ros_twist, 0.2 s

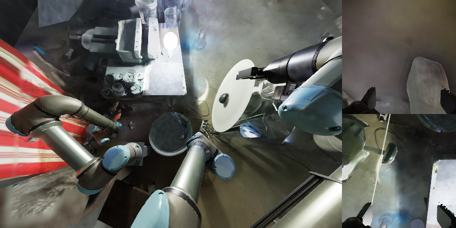R 379 -307 875, 48 6 -88, -6 100 3, 87. L 157 660 115, 0 0 -100, -15 99 0, 88. Camera 88 -5 1216, 30 2 -95, 7 -100 0

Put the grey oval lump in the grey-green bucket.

right_twist: {linear: {x: 0.000, y: 0.000, z: 0.000}, angular: {x: 0.00, y: 0.00, z: 0.00}}
right_gripper: {position: 0.087}
left_twist: {linear: {x: 0.090, y: 0.136, z: -0.004}, angular: {x: 0.00, y: -0.03, z: 0.25}}
left_gripper: {position: 0.088}
